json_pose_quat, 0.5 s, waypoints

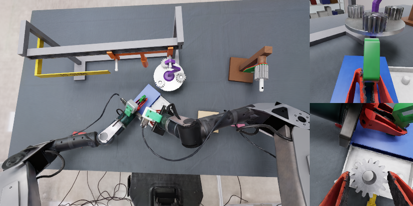R 336 32 101, 27 50 -82, 90 -44 2, 41. L 421 84 67, 72 -65 -24, -67 -74 -1, 10. Camera 304 -8 717, 15 7 -99, -2 -100 -7
{"right": {"position": [0.336, 0.032, 0.101], "rotation": [0.149, -0.809, -0.507, -0.259], "gripper": 0.041}, "left": {"position": [0.421, 0.084, 0.067], "rotation": [0.222, 0.732, -0.286, 0.577], "gripper": 0.010}}

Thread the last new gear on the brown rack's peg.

{"right": {"position": [0.371, -0.086, 0.099], "rotation": [0.030, -0.695, -0.603, -0.390], "gripper": 0.025}, "left": {"gripper": 0.000}}
